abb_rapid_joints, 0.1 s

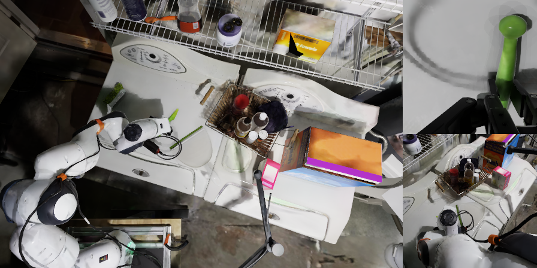R joints 22 33 -36 -126 58 172 -26, 581 -234 4, 33 -23 -92, 58 81 0, 17. Camera 259 -409 1210, 22 0 -98, -1 -100 0
MoveAbsJ [22.0,32.9,-36.1,-125.6,58.3,172.1,-25.7], vmax, fine, tool0;
g_MoveTo 16.9;

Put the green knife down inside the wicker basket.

MoveAbsJ [24.4,31.7,-39.1,-126.4,56.1,171.0,-23.6], vmax, fine, tool0;
g_MoveTo 0.2;
